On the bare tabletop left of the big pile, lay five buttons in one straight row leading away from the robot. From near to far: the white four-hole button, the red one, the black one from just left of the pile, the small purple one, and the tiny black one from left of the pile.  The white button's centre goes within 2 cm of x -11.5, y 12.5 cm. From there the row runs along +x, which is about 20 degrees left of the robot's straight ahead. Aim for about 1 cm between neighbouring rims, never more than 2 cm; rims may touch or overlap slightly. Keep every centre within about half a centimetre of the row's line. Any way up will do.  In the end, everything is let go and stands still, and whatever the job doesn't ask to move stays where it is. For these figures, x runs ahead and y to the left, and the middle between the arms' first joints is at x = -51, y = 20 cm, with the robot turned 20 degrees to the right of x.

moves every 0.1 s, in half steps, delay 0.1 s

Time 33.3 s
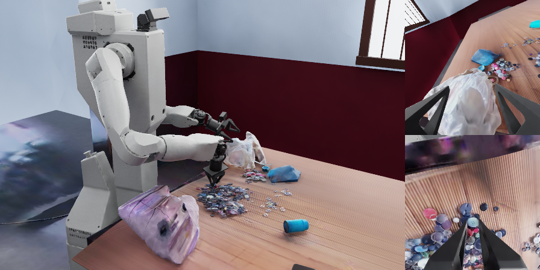C520 R513719677494597525577489563024e434644597 L544681739588535466455532416089e400671808

R499460508
R503472504
R506484499
R504496497
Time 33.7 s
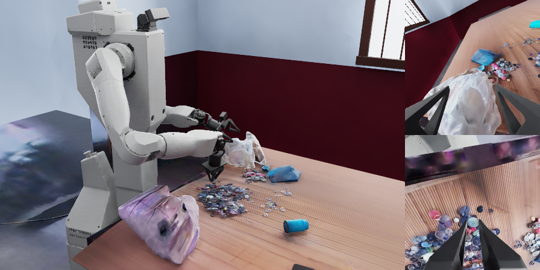C520 R513714679494597524576489564024e434643597 L544681739588535466455532416089e400671808

R502498498
R501498496
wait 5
R501498508500520502500
R501496516501542504500
R499496527503554504500
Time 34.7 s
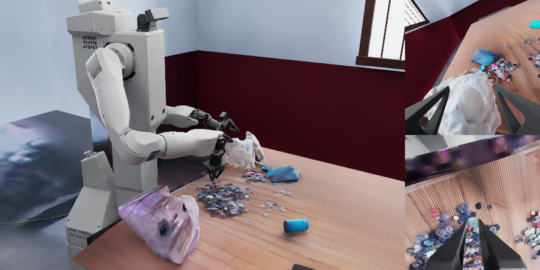C520 R514713678496597524583490555024e434644597 L544681739588535466455532416089e400671808

R491500540503558504500
R490502548503562506500
R492502558505566505500
R495502566507566503500
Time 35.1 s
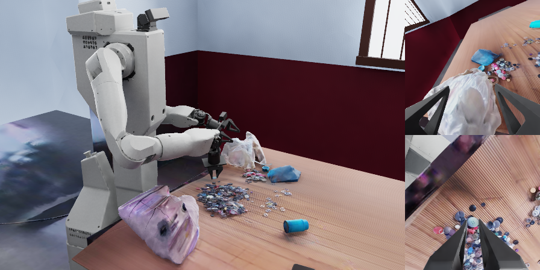C520 R514713683504597524599492513024e429650600 L544681739588535466455532416089e400671808

R494506566505566503500
R491516561505562503500e426608619
R490522557507560503500e361664736
R492530546507566503500e339666791
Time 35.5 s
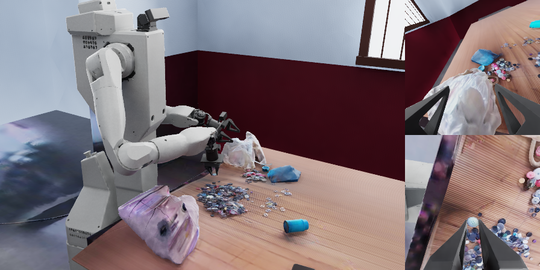C520 R515713692514597522596493474024e423662614 L544681739588535466455532416089e400671808

R487540543507580505500e324658848
R481550540507574507500e335636836
R475558529506566511500e346614820
R469568522506560513500e358590800
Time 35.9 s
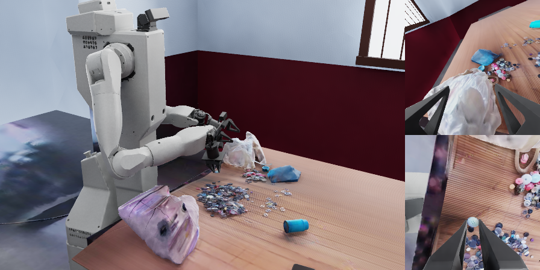C520 R518712697519596522593490464024e416672629 L544681739588535466455532416089e400671808

R464576517504552513500e371570777
R462576513502542514500e388550752
R458572514503532516500e404534722
R460560515502524514500e427520673
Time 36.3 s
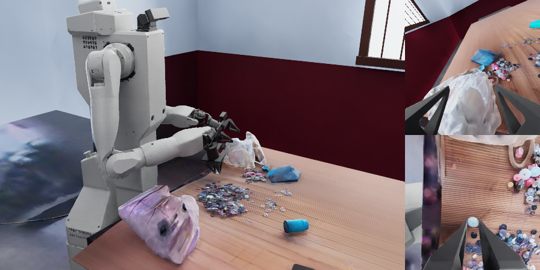C520 R518716698522595520586490450024e406681652 L544681739588535466455532416089e400671808

R466544516504516511500e449510623
R475526521505508507500e470504570
R487510519
R501500504
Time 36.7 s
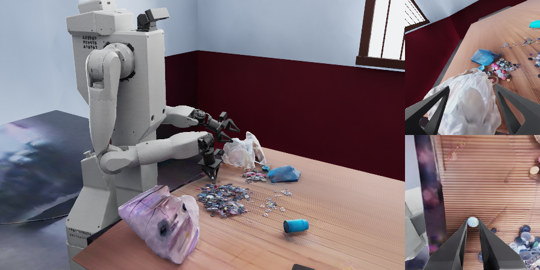C520 R513722700519596520581496442024e397683671 L544681739588535466455532416089e400671808

hold
hold
R502500500498498500514
R502500500498498500510
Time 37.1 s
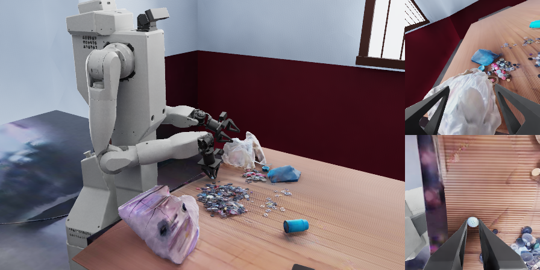C520 R513722701519596520581496442025e397683671 L544681739588535466455532416089e400671808

R502500502500500500506
hold
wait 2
R500490500
R500480500
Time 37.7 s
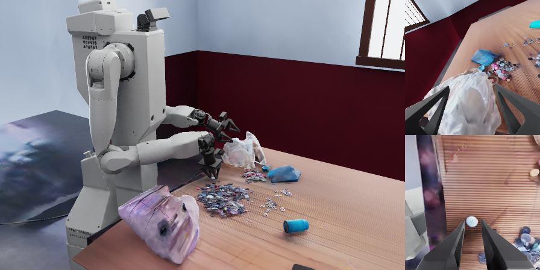C520 R513722700519596520582496442034e398683672 L544681739588535466455532416089e400671808

R500472500500498500500e498500535
R502466498500496498500e498498543
R500458500502478500505
R489456504503456504505
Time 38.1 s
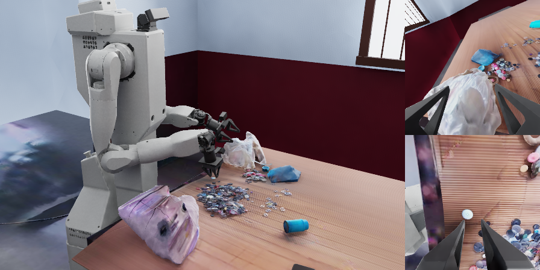C520 R513718699517597519584496445034e398683673 L544681739588535466455532416089e400671808

R484460466496444503500
R489462429492442499500
R478472425492436501500
R473480428492434503500e530476359
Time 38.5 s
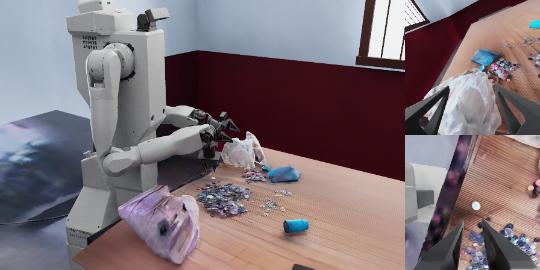C520 R509711694505597524598499482038e403682660 L544681739588535466455532416089e400671808

R469486430491430504500e533460332
R466490421488422502500e538442314
R467490404486414500500e536432317
R463490397484406501500e534422325
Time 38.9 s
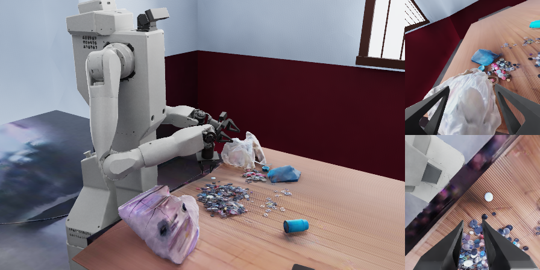C520 R504709686494597522598501521038e407677638 L544681739588535466455532416089e400671808

R464492399484404499500e530418338
R467494404483404497500e527416355
R472496414485410495500e522418374
R478498425487418494500e519422393
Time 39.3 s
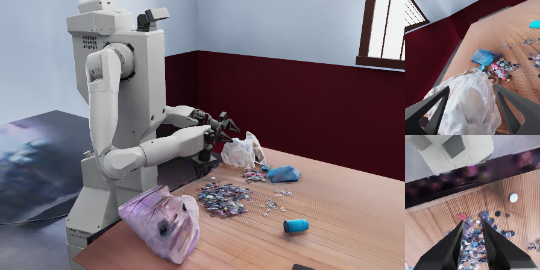C520 R498709674487599509573503569038e412666616 L544681739588535466455532416089e400671808

R488502443489434494500
R497504460491446494500
R499512492495472495500e520464464
R496522513500490498500e528468473
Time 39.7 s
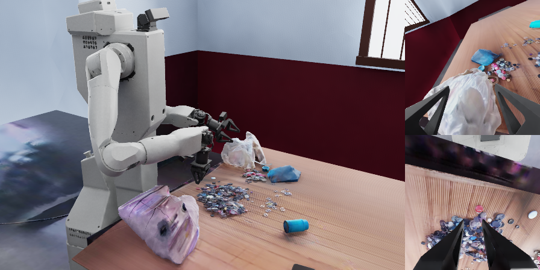C520 R495710665489599497537507593038e414656602 L544681739588535466455532416089e400671808

R503516508
R515504495
R508508497e522480486
R499508504e525474481
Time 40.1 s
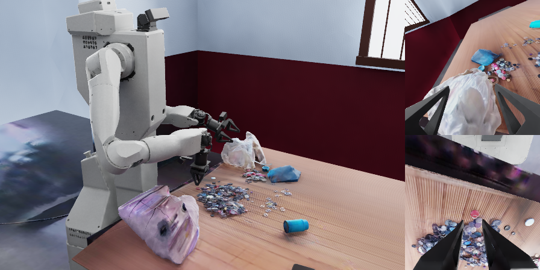C520 R495714668490599497534506594038e418653599 L544681739588535466455532416089e400671808

hold
R516490487
R509496492
hold
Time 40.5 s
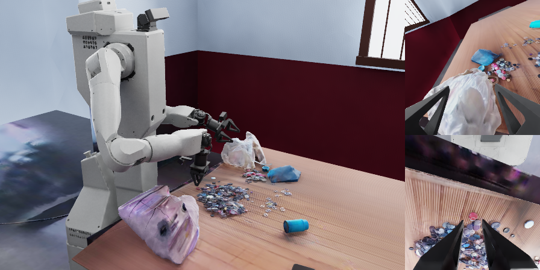C520 R495714668489599498534506594038e420650597 L544681739588535466455532416089e400671808

hold
hold
R496514501
R494528503
R494530503
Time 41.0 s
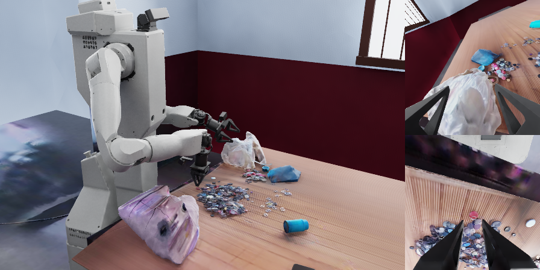C520 R495715668490599497534506594038e420650597 L544681739588535466455532416089e400671808

R495524505e515488493
R499516504e520482488
R508506499
R509506496
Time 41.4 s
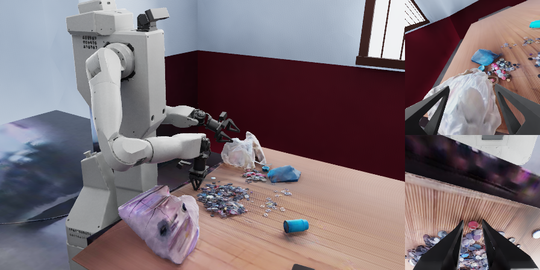C520 R494720669490599497534506594038e421649596 L544681739588535466455532416089e400671808

R500508498
R498506502500500502478
R498506502500500502478e509492496
R499506506502500500488e509492494
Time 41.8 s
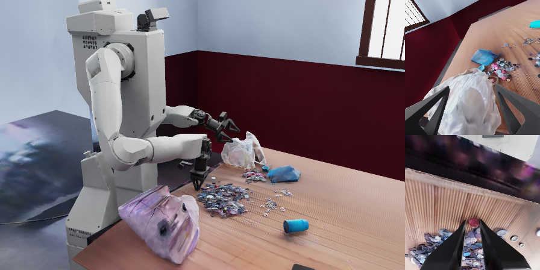C520 R495720667489599496534508594025e422649596 L544681739588535466455532416089e400671808

R499506506504500499495
R497506507502500500495
R497506507502500500495
R497494507502500502505
R497482505
R503470508
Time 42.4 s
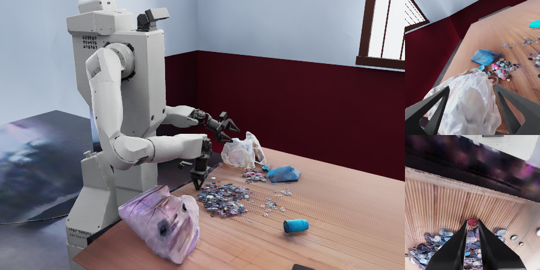C520 R495720668489599496534507594022e423647595 L544681739588535466455532416089e400671808

R510460508
R511468506e523480490
R511480502e516482489
R509488496
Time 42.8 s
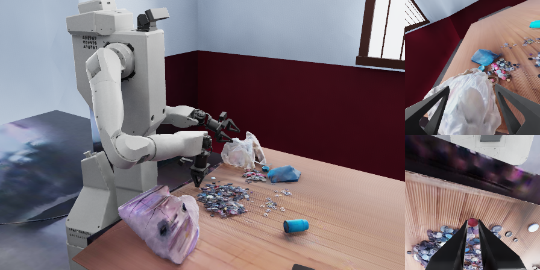C520 R495716669488599497535507594022e425646595 L544681739588535466455532416089e400671808

R504492497
R500494500
R500494500
R502494498
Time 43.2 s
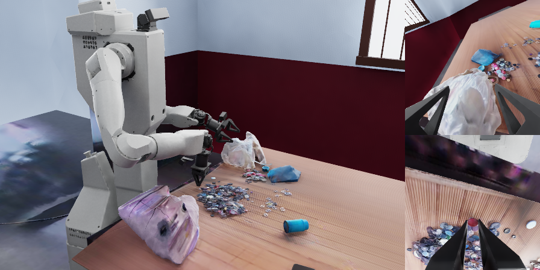C520 R496716669489599497535507594022e426645594 L544681739588535466455532416089e400671808

R502496498
hold
R505498505502520502500
R510498512505540503500
R520496521507552505500
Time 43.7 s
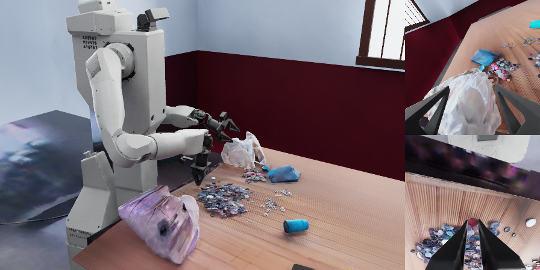C520 R496714670488599499543506590022e426645595 L544681739588535466455532416089e400671808

R519500527509556506500e510508512
R525500538511560504500e513510516
R535496536511562502500
R548494540510566500500
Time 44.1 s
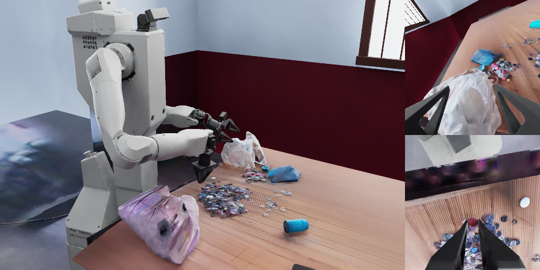C520 R500714674486599510575504566022e427648597 L544681739588535466455532416089e400671808

R545496547512566500500
R540504552512566500500
R538506554512566500500
R540506552510566498500
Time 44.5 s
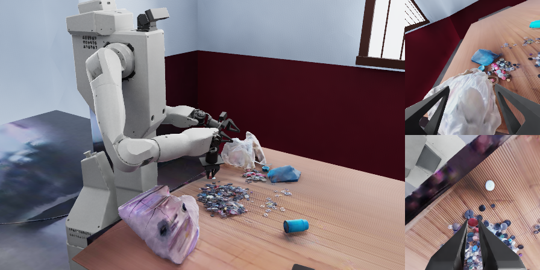C520 R510712681496598521597499523022e427654604 L544681739588535466455532416089e400671808

R540504552509566496500
R534508553509562496500
R528512552509560496500
R521516549508556497500
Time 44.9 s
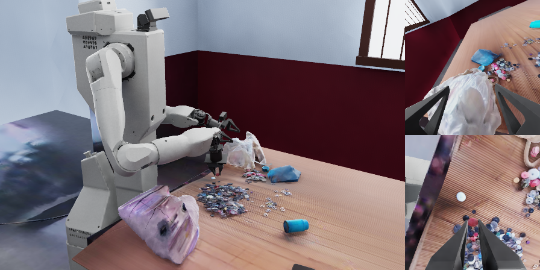C520 R519712689511596525597495476022e424663614 L544681739588535466455532416089e400671808

R517518548506554497500e410614713
R512526545504548497500e404608739
R504534548504548499500e408592746
R496540545505538503500e420572722
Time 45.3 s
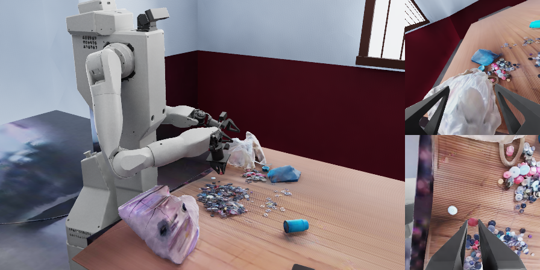C520 R523713693520595523589491456022e416674633 L544681739588535466455532416089e400671808

R491544538505530505500e432552691
R488548535505520505500e445534660
R486546535505512503500e458522629
R488536535505504503500e472512594
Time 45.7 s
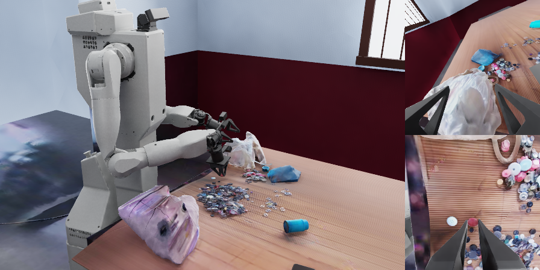C520 R524718696524595520582492443022e408681657 L544681739588535466455532416089e400671808

R492520526
R500506512
R506500497e499500518
R503502495e499500516
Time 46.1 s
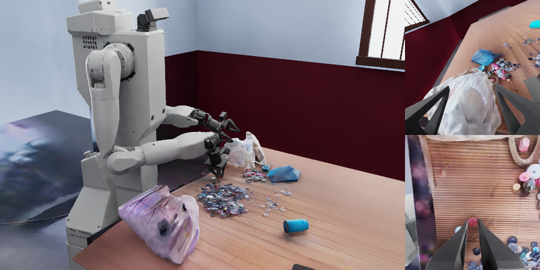C520 R522722701522595522582494443022e405683668 L544681739588535466455532416089e400671808

hold
R497502509
R499502504
hold
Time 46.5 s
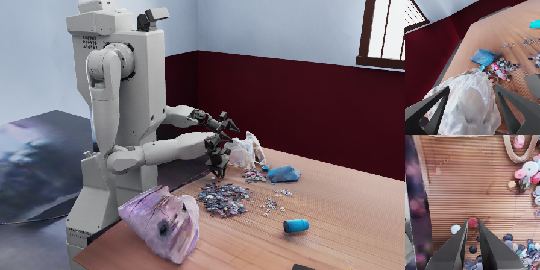C520 R523722700523595521581493442022e405683669 L544681739588535466455532416089e400671808

hold
hold
hold
hold
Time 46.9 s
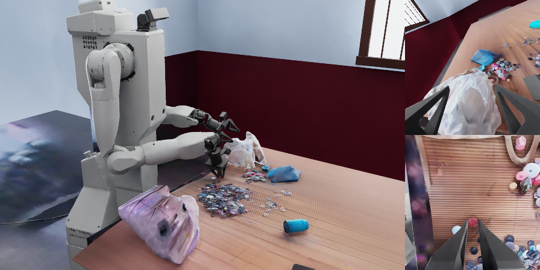C520 R523722700523595522582494443022e405683669 L544681739588535466455532416089e400671808

R500500500500500500514
R500500500500500500508
hold
hold
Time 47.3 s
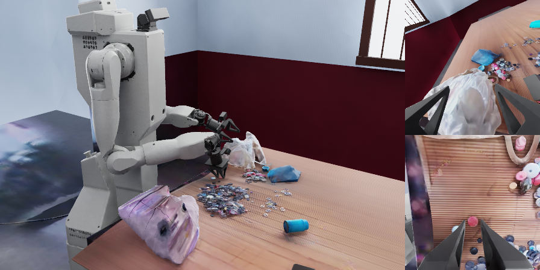C520 R523722700523595522582494442031e405683669 L544681739588535466455532416089e400671808

hold
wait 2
R500490500
R500480500
R499464494496490503504e510500510
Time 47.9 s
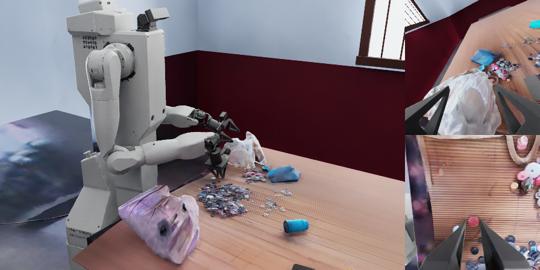C520 R522721701522595522582495443030e405683669 L544681739588535466455532416089e400671808

R498452488494482503500e520498500
R492448467489468506500
R480450445482456511500
R475470415470450512500
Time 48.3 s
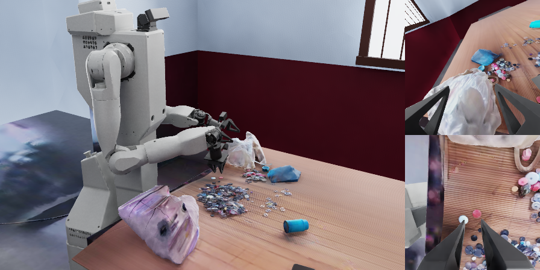C520 R518714700511597522591499459033e409682665 L544681739588535466455532416089e400671808

R480486400463450509500
R481502428463452509500
R476512445461448511500e581424315
R488518445467462506500e566436360
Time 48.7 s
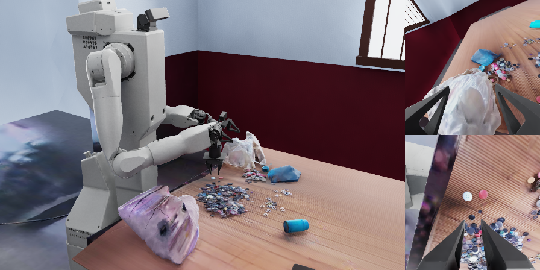C520 R514712690502600507599499486033e416677643 L544681739588535466455532416089e400671808

R496524456474476503500e550450402
R500526467484490501500e530466440
R509518480494500499500
R503510495
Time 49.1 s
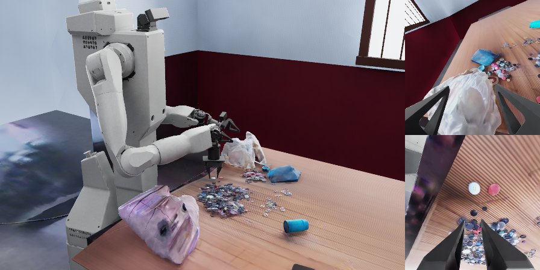C520 R513715685500600494600500500033e424670628 L544681739588535466455532416089e400671808

R501506504
R499504506e508492490
R499504504e508492488
hold
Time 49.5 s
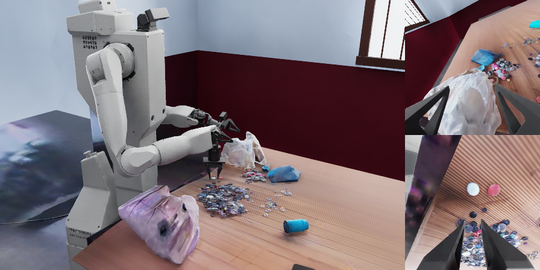C520 R513717686499600495600501500033e425670627 L544681739588535466455532416089e400671808

R506498489
R506498491
R501500496
hold
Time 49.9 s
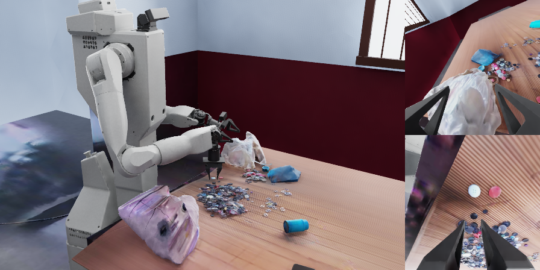C520 R513717686499600496600501500033e425669627 L544681739588535466455532416089e400671808

hold
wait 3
R502510500
R504520499
R500524500
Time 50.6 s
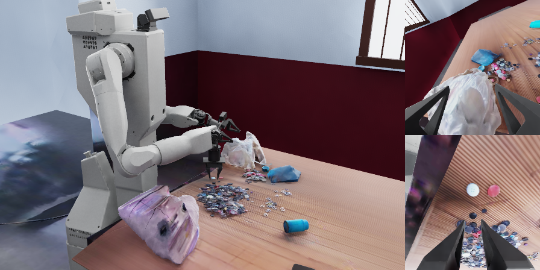C520 R514717685500600495600500499033e425669627 L544681739588535466455532416089e400671808

R498520502e505496495
R497516505e506494491
R496516503
R503510493
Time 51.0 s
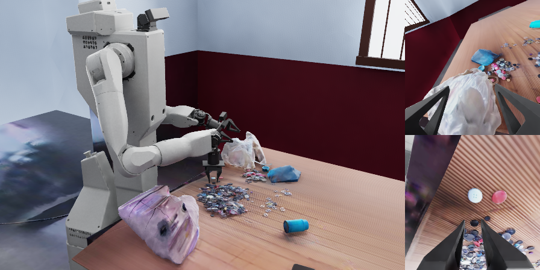C520 R513722687499600496600501501033e425669626 L544681739588535466455532416089e400671808

R503508493
R503508495500500500479
R503506495500500500479e505494493
R501506496498500500488e505494493
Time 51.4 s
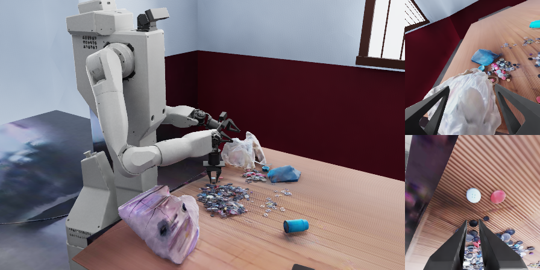C520 R514722686500600496600500500021e426669626 L544681739588535466455532416089e400671808

R499506494498500500495
R499506496500502500495
R498506498500500500495
R498494498498500500505
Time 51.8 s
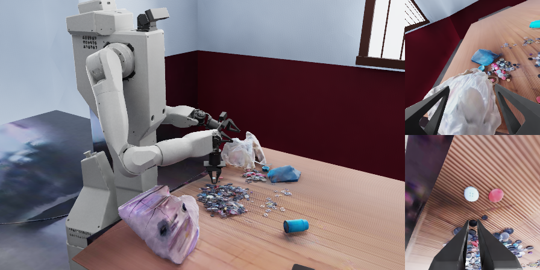C520 R514722686500600496600500500017e426668625 L544681739588535466455532416089e400671808

R500482498
R504468501
R510458508
R514464510e524484488
